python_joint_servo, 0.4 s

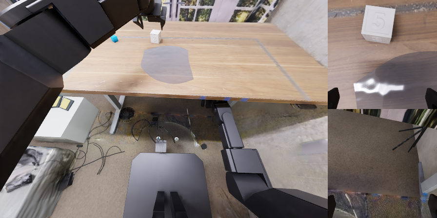R joints -5 10 1 -86 1 1 34, 607 -275 -200, 84 -9 -53, 1 -98 19, 99. L joints 83 -13 -71 60 67 36 -74, 787 92 114, 50 -5 -87, -11 -99 0, 91. Torso joints 120. Base. Camera 217 25 315, 50 1 -87, 2 -100 0
right.servo_j([-0.096, 0.170, 0.015, -1.504, 0.017, 0.009, 0.596])
right.gripper.move(0.099)
left.servo_j([1.454, -0.232, -1.243, 1.040, 1.163, 0.636, -1.296])
left.gripper.move(0.091)
torso.move(0.120)
base.move(0.000, 0.000, 0.000)

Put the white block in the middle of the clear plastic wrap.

base.move(0.020, -0.004, 0.000)
